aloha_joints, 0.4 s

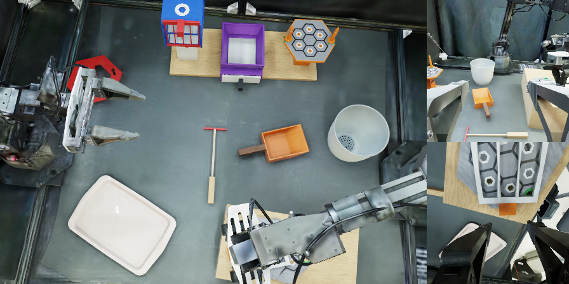R joints 25 21 -16 -2 78 -170, -208 -22 154, -2 9 -100, -96 -28 0, 41. L joints 2 -56 72 1 -15 -4, 9 177 272, 2 -100 -3, -100 -2 6, 65. Camera -225 24 916, 29 2 -96, 10 -99 1
[0.033, -0.978, 1.251, 0.013, -0.254, -0.068, 1.00, 0.440, 0.373, -0.272, -0.026, 1.354, -2.971, 0.62]

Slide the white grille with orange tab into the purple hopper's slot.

[0.033, -0.978, 1.251, 0.013, -0.254, -0.068, 1.00, 0.439, 0.401, -0.239, -0.027, 1.300, -2.972, 0.63]
